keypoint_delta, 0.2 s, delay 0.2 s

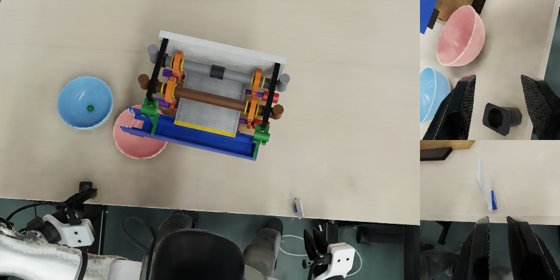R 221 896 24, -23 41 88, 96 27 12, 16. L -242 850 90, 61 51 61, 22 63 -75, 41. Camera 940, 0 97 26, 100 0 0

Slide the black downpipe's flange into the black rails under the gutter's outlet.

R478472506516530492528511496 L459508490510506476482536494
